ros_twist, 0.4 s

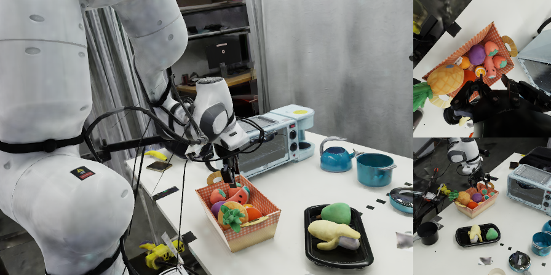R 446 284 150, 17 17 -97, 70 67 24, 58. Camera 39 -414 589, 41 85 -33, 86 -48 -18

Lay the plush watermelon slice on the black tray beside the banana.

twist: {linear: {x: 0.001, y: 0.000, z: -0.007}, angular: {x: 0.00, y: 0.01, z: 0.00}}
gripper: {position: 0.058}
